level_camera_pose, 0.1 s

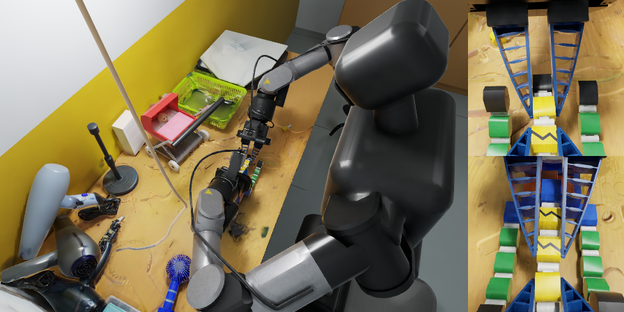R 47 818 577, -25 69 -68, -94 -1 34, 18. L 31 813 540, 37 45 81, 91 0 -41, 18. Camera 866, 0 81 59, 100 0 0
R512705394475569432406499534018 L508703385537545581591500459018

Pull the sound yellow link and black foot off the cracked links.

R512705397474570433406499535000 L507704384536546581591500460000
